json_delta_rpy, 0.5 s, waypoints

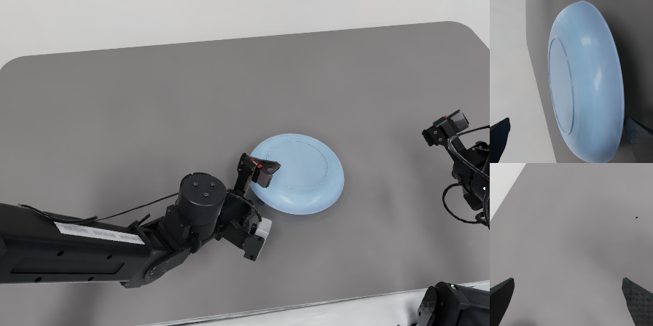R 262 -398 145, 77 -28 -58, -63 -52 -58, 89. L 274 -85 89, 55 -75 -37, -22 30 -93, 89. Camera -43 1 612, 58 -8 -81, -14 -99 0

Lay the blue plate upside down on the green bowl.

{"right": {"position": {"x": -0.5, "y": 0.1, "z": 0.2}, "rotation": {"roll": 0.0, "pitch": 0.4, "yaw": 0.5}}, "left": {"position": {"x": 1.9, "y": -3.4, "z": -24.4}, "rotation": {"roll": 2.9, "pitch": 2.0, "yaw": -0.4}, "grip": 1.00}}
